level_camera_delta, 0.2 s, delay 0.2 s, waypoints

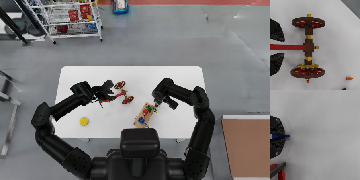R 165 1330 411, 0 100 -1, -61 -1 -79, 4. L -172 1252 461, 43 87 25, 48 1 -88, 26. Camera 1346, -1 93 37, 100 1 0

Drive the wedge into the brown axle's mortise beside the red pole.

R501492500500500500496 L496469496500500501501
